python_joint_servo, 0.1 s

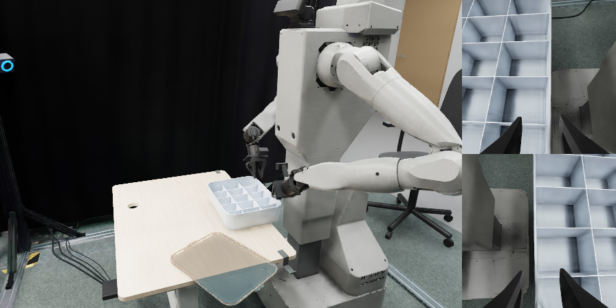R joints 44 -48 9 132 17 -13 49, 186 -141 105, 10 65 -76, 99 -2 12, 33. L joints -15 60 -46 -129 2 17 26, 191 52 105, 8 -76 -65, -100 -4 -8, 33. Camera 778 1106 714, -32 -88 -34, -94 35 0
right.servo_j([0.774, -0.830, 0.159, 2.304, 0.304, -0.228, 0.857])
right.gripper.move(0.033)
left.servo_j([-0.259, 1.055, -0.807, -2.254, 0.041, 0.291, 0.446])
left.gripper.move(0.033)

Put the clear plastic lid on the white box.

right.servo_j([0.786, -0.891, 0.115, 2.332, 0.238, -0.260, 0.867])
right.gripper.move(0.029)
left.servo_j([-0.309, 1.142, -0.722, -2.242, 0.226, 0.181, 0.433])
left.gripper.move(0.034)
